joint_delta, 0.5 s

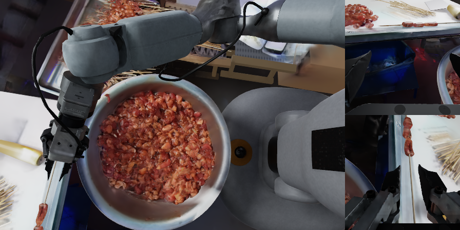R joints -9 72 -6 85 -3 -24 -60, 608 113 559, 32 81 -49, 90 -10 43, 21. L joints 102 -57 -73 -133 -49 27 16, 420 351 568, 94 -22 -25, -22 -98 0, 92. Camera 350 40 1076, 2 -18 -98, -99 -10 0

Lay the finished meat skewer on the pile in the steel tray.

R533525465449504510510499
